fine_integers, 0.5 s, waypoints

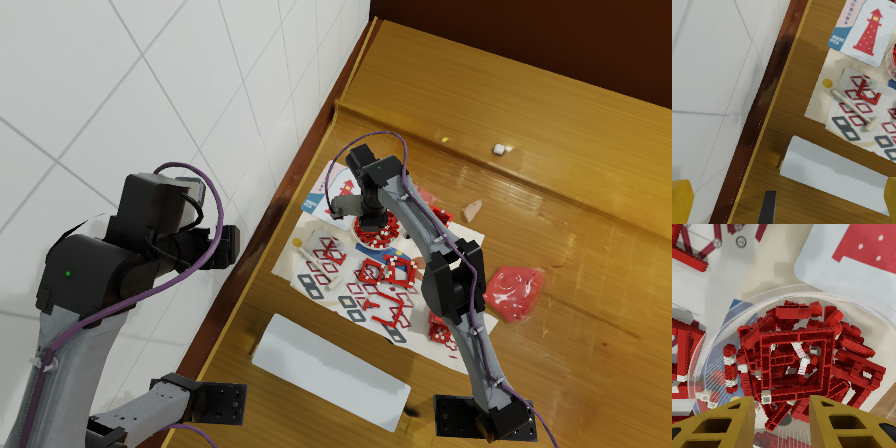R 439 -53 106, 0 3 -100, 100 6 0, 23. L 270 252 409, 48 -1 -88, 0 -100 1, 93. Camera 75 21 997, 36 1 -93, 5 -100 1
43907,-5296,10561,-21394,-22714,-303,2291,26951,25218,40911,30371,77,7706,9300

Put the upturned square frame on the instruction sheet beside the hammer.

43173,-6330,10683,-21429,-22371,434,2286,26947,25225,40927,30371,78,7715,9300
